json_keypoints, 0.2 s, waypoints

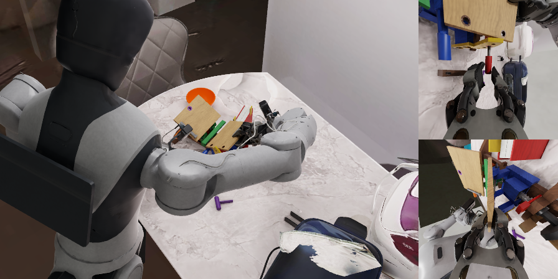R 492 -130 138, -7 85 -53, 4 -53 -85, 7. L 366 -99 98, 50 -78 -38, -12 -50 86, 13. Camera -613 -669 1398, 60 35 -72, 50 -87 0
{"right": {"points": [500.7, -231.8, 201.1, 491.5, -123.1, 149.2, 492.6, -137.6, 125.9]}, "left": {"points": [305.9, -6.2, 144.4, 364.0, -107.5, 112.5, 368.0, -91.1, 84.3]}}

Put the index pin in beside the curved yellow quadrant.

{"right": {"points": [500.6, -229.1, 203.9, 491.5, -122.9, 147.9, 492.4, -133.7, 131.0]}, "left": {"points": [309.2, -5.9, 146.3, 368.3, -104.0, 108.9, 370.6, -94.0, 91.7]}}
